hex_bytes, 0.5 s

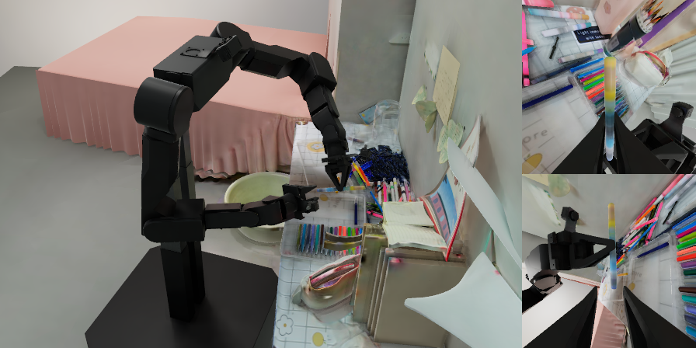R 160 937 1268, 78 8 62, 18 92 -34, 35. L 243 926 1281, 10 72 -68, -50 -56 -66, 11. Base. Camera 1067, 0 56 83, 100 0 0

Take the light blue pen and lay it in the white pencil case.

7FD80B802800800800A717FD82D7F57E47FD803FFF800800800
